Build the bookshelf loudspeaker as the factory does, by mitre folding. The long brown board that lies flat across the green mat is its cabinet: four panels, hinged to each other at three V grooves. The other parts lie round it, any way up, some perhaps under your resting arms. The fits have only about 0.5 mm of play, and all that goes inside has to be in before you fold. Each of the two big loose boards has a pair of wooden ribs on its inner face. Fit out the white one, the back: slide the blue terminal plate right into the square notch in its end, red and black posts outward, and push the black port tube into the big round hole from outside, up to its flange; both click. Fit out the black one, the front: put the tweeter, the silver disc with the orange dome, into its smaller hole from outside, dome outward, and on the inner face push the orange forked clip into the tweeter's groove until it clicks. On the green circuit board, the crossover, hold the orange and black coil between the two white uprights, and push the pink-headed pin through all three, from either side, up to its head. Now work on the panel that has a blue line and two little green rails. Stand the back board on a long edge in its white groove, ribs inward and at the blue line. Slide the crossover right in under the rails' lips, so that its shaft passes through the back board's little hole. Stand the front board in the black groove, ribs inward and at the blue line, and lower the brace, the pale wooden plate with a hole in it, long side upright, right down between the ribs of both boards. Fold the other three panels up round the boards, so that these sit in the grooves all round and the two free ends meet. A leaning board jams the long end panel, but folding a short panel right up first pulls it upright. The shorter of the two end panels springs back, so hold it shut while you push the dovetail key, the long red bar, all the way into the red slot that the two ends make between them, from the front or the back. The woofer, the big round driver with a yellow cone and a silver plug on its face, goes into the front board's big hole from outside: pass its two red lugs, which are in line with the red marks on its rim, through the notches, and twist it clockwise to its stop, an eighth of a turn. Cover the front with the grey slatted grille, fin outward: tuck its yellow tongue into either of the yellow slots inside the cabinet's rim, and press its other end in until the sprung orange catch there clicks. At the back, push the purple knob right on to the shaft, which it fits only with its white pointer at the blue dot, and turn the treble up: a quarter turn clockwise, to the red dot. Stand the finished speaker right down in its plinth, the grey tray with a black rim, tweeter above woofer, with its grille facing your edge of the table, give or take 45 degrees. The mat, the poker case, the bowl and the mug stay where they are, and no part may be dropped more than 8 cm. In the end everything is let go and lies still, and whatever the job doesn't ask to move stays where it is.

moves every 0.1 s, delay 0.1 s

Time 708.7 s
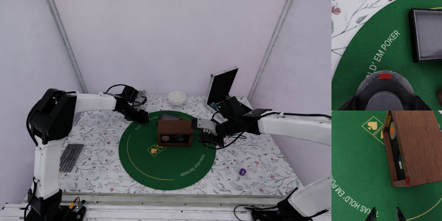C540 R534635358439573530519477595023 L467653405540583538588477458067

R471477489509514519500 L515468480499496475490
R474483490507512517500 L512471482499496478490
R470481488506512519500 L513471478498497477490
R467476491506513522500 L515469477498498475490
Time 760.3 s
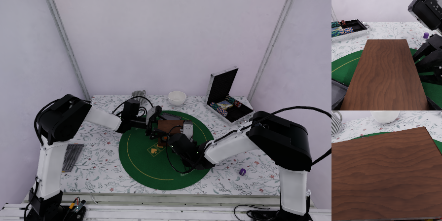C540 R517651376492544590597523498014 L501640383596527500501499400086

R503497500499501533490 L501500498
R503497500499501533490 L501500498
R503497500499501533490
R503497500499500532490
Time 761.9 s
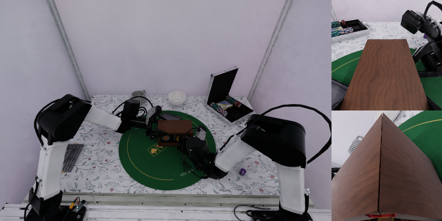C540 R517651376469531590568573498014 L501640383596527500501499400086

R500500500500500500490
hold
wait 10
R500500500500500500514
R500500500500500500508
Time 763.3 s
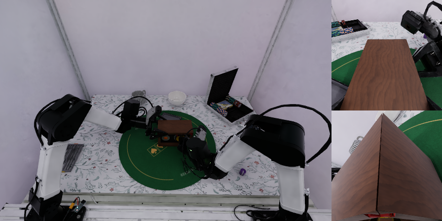C540 R517651376468531590568573499015 L501640383596527500501499400086

R500500500500500500507
hold
hold
hold
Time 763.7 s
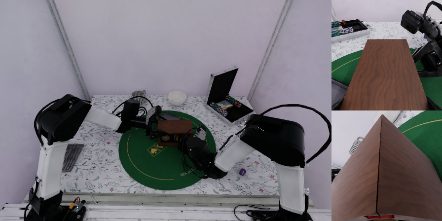C540 R517651376469531590567574498022 L501640383596527501501499400086

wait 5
R502498488
R504495478
R512493470500501500500
R519491465499502501500
R528489467500506502500
R536490470500510504500
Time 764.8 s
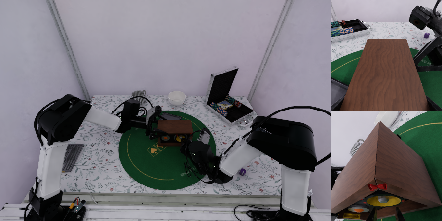C540 R520649370471529591567574497022 L501640383596527501501499400086

R533495476500510502500
R533496479501514503500
R531495482502518504500
R524495487503521505500
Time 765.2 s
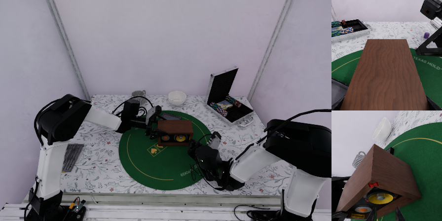C540 R530644365482524595560580491022 L501640383596527501501499400086

R517494492504523505500
R505496498504521504500
R495497502504517503500
R492504502502513499500
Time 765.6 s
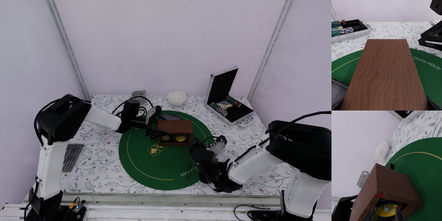C540 R531639365499518598549586485022 L501640383596527501501499400086

R496509499500509496500
R498510499499505494500
R499511500498502493500
R499512501497501492500
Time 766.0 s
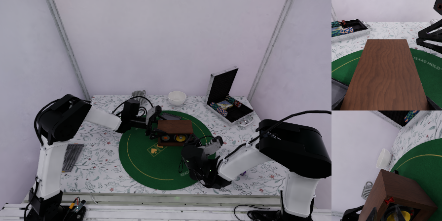C540 R530637367509514599543589484022 L501640383596527501501499400086

R498512504497500493500
R498510505497500493500
R499511504497499492500
R500511502497499492500
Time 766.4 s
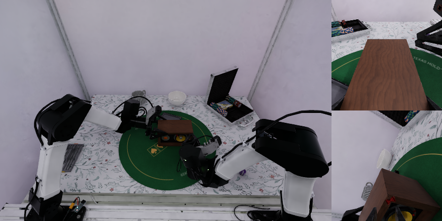C540 R529638369510514599543589483022 L501640383596527501501499400086

R500510501497499492500
R499510499497498493500
R499509499497498493500
R500509499497498493500
R500510499497498493500
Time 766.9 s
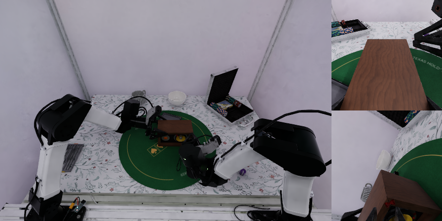C540 R529638369511514598543589483022 L501640383596527500501499400086

R500509499497498493500
R500509499497498494500
R499506499497499496500
R499505499498499497500
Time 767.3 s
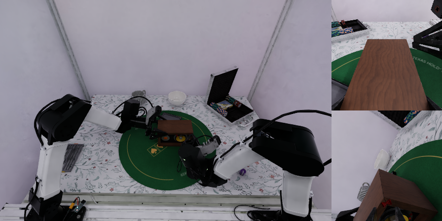C540 R529639369511514598547586482022 L501640383596527500501499400086

R499503499
hold
hold
hold
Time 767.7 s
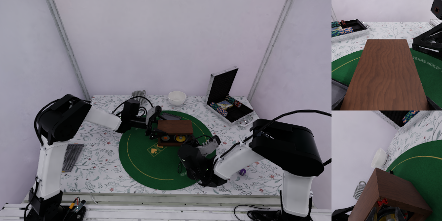C540 R529641369511516598550585481022 L501640383596527500501499400086

hold
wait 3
R498498502501500502478
R498498503501500502478
R498499504501500502490
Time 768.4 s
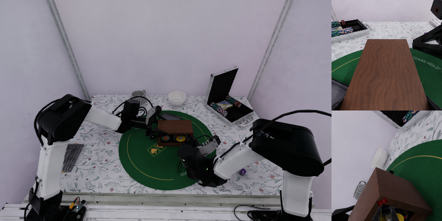C540 R529641369511516598550585481000 L501640383596527500501499400086

R498499505
R499498505
R500497505
R501497504
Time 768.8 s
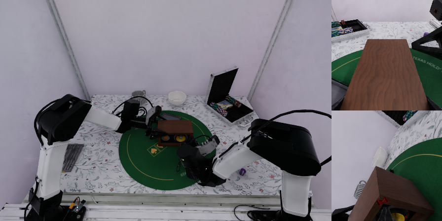C540 R528641370510516598549585481000 L501640383596527500501499400086

R500497503
R500497503
R500497502
R500498502
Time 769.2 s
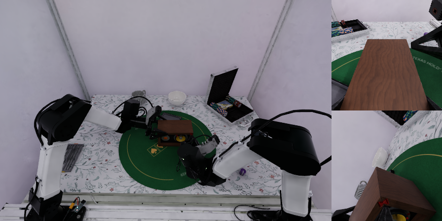C540 R528641370510516598548586481000 L501640383596527500500499400086

hold
hold
hold
hold
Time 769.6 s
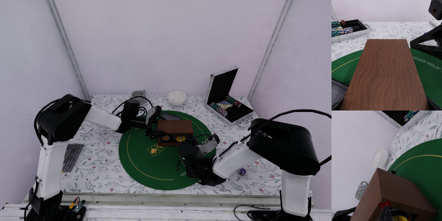C540 R528640370510515598548586482000 L501640383596527500500499400086

R500500501
R500500502
R500500504
R500500504
R500500504
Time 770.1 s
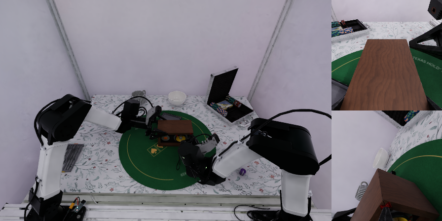C540 R528640371510515598548586482000 L501640383596527500500499400086

R500500504
R499500504
R499500505
R499500506
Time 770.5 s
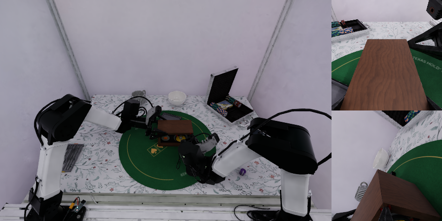C540 R528640372511515598549585482000 L501640383596527500501499400086

R500500507
R500500500
hold
hold
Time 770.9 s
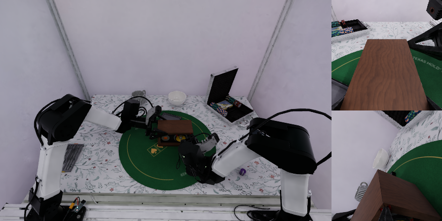C540 R528640372511515598549585482000 L501640383596527500501499400086

hold
hold
hold
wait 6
R501499501 L502501494499502499490
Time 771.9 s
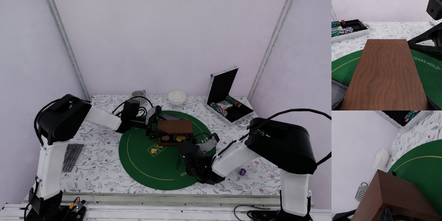C540 R528640372510515598548586482000 L501640383596527500501499400086

R502499502500501499500 L504501487498505499490
R503498503 L506502482498507499490
R503497504501502500500 L508502476497510498490
R503497504 L508502476497510498490
R503498504 L508502476497510498490
R502498503 L505502483498507499490
R501499502500500499500 L503501489499504499490
R501499501 L501501495499502499490
R500500500 L499500501500500500490
hold
R500500495
R500500492
R500500490
R501500488
R502499486
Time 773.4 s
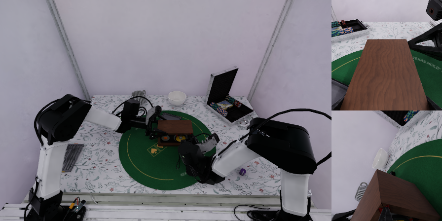C540 R528641372511515598548586481000 L501640383596527500501499400086

R501498484
R502497481
R503496484
R506496487502502498500
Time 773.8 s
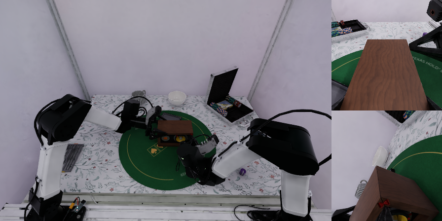C540 R527641370509516598548586481000 L501640383596527499500499400086

R507497490502502498500
R507497490502503498500
R507497491502502498500
R506496491502502498500
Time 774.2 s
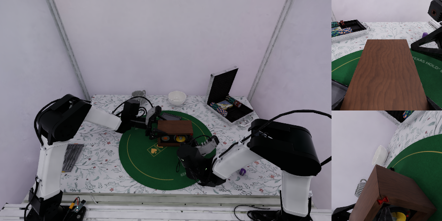C540 R527641369509516598548586481000 L501640383596527499500499400086

R505496492502502498500
R503496495
R502497498
hold
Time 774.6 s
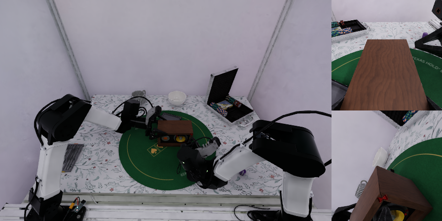C540 R529640367511515598549586482000 L501640383596527499500499400086

hold
hold
hold
hold
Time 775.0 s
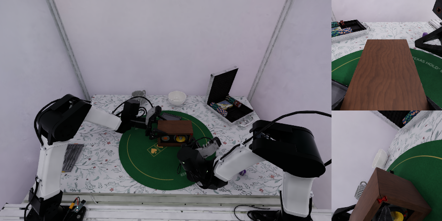C540 R529640367511514598549585482000 L501640383596527499500499400086

L500489501
L500477500
L500466500
L500456500
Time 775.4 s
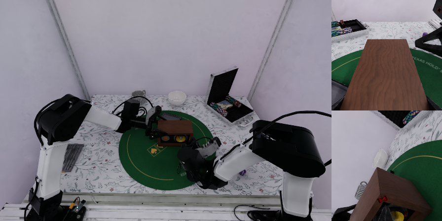C540 R529640367511514598549585482000 L501640383596527499500498400086

L500458499
L500460501504500498490
L502463503507500496490
L502464504508500495490
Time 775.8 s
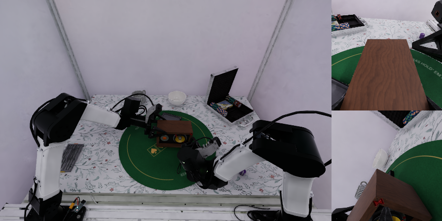C540 R529640367511514598549585482000 L500638381595531497500492400086

L502464504508500495490
L502464504509500495490
L502465504509500495490
L503467506510500494490
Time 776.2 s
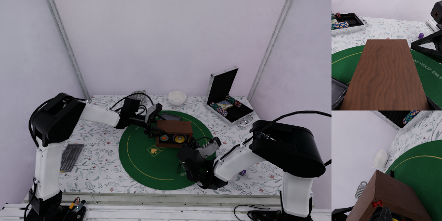C540 R529640367511514598549585482000 L499637380595533496500489401086

L504469507511500493490
L505471509511500493490
L505474509511500493490
L504478509510500494490
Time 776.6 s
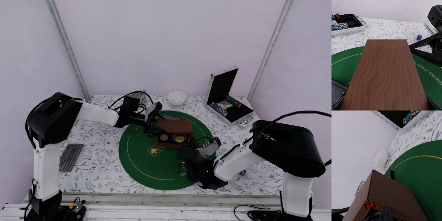C540 R529640367511514598549585482000 L500634380595532497500491400086

L503484507509500495490
L502490505506500496490
L502495503504500497490
L501498502503500498490
